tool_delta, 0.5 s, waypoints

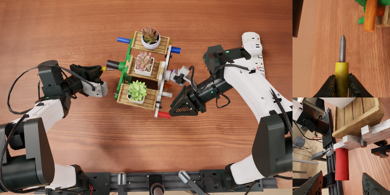R 76 712 185, -79 50 -36, 15 72 67, 42. L -177 787 346, 60 46 66, -1 82 -57, 13. Camera 880, -1 95 30, 100 1 0

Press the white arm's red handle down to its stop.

R500500500500500500499 L532504509500507514487
